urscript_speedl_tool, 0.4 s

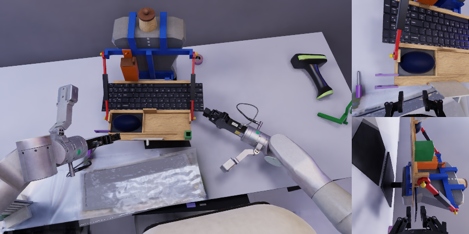R 108 750 331, -86 -1 51, 0 -100 -2, 17. L -199 686 223, 28 85 44, 94 -34 5, 36. Camera 848, 0 92 39, 100 0 0

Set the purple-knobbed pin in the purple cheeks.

speedl(in_tool([0.000, 0.000, 0.000, 0.00, 0.00, 0.00]), a=5) # right
rq_move(186) # right
speedl(in_tool([-0.048, -0.109, 0.025, 0.29, -0.21, 0.05]), a=5) # left
rq_move(122) # left
